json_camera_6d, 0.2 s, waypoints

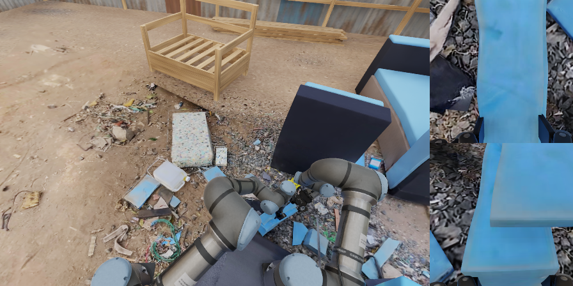R 507 444 1332, -67 68 30, -52 -71 47, 59. L 354 430 1205, -3 68 73, 48 65 -59, 58. Camera 1326, 3 -67 -74
{"right": {"position": [0.507, 0.444, 1.332], "rotation": [-0.536, -0.163, -0.828, -0.517, -0.712, 0.475], "gripper": 0.059}, "left": {"position": [0.354, 0.430, 1.205], "rotation": [0.876, -0.335, 0.346, 0.481, 0.653, -0.585], "gripper": 0.058}}

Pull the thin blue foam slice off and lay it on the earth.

{"right": {"position": [0.507, 0.444, 1.332], "rotation": [-0.536, -0.163, -0.828, -0.517, -0.712, 0.475], "gripper": 0.019}, "left": {"position": [0.247, 0.396, 1.242], "rotation": [0.916, -0.280, 0.287, 0.400, 0.678, -0.616], "gripper": 0.045}}
